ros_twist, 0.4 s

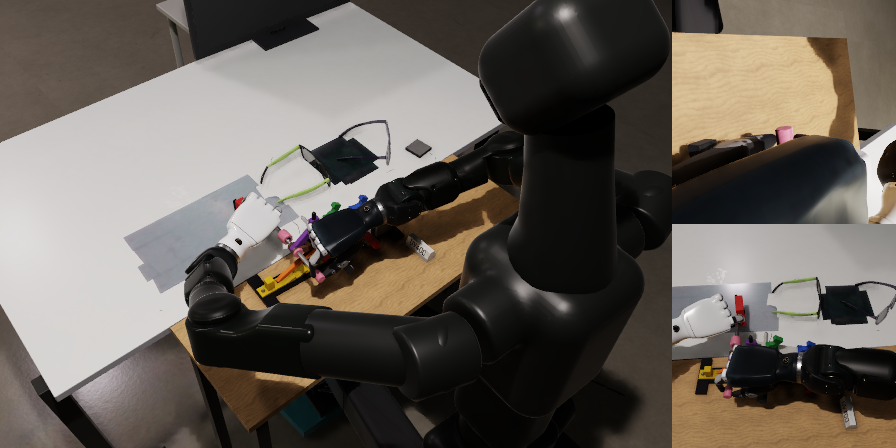R 362 140 85, -24 56 -79, 13 83 55, 15, tips -31 90 169, -32 131 176, -33 99 117, -52 101 114, -69 103 109. L 553 137 77, 59 -50 -64, -2 -80 60, 14, tips -7 92 172, -7 131 183, 6 98 122, 25 101 123, 44 103 122. Camera -267 552 1054, 55 -39 -74, -58 -81 0

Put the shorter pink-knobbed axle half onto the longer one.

right_twist: {linear: {x: 0.000, y: -0.001, z: 0.000}, angular: {x: 0.00, y: 0.00, z: 0.00}}
right_gripper: {position: 0.000}
right_thumb: {thumb_x: 0.000, thumb_y: 0.000, thumb_z: 0.000}
right_index: {index_x: 0.000, index_y: 0.000, index_z: 0.000}
right_middle: {middle_x: 0.000, middle_y: 0.000, middle_z: 0.000}
right_ring: {ring_x: 0.000, ring_y: 0.000, ring_z: 0.000}
right_little: {little_x: 0.000, little_y: 0.000, little_z: 0.000}
left_twist: {linear: {x: -0.015, y: -0.001, z: -0.001}, angular: {x: 0.00, y: 0.00, z: 0.00}}
left_gripper: {position: 0.000}
left_thumb: {thumb_x: 0.000, thumb_y: 0.000, thumb_z: 0.000}
left_index: {index_x: 0.000, index_y: 0.000, index_z: 0.000}
left_middle: {middle_x: 0.000, middle_y: 0.000, middle_z: 0.000}
left_ring: {ring_x: 0.000, ring_y: 0.000, ring_z: 0.000}
left_little: {little_x: 0.000, little_y: 0.000, little_z: 0.000}
